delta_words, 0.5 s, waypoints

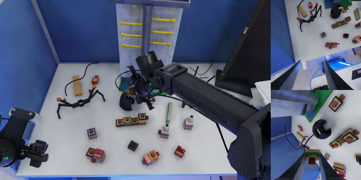R -9 546 458, -43 79 44, 44 61 -66, 31. L -269 486 215, 15 82 55, 97 0 -26, 57. Camera 703, 1 76 65, 100 -1 0

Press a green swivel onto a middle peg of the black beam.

R right 8 down 42 near 27 tipnear 29 cw 16 tipright 3 close 31 L right 0 tipaway 0 open 1
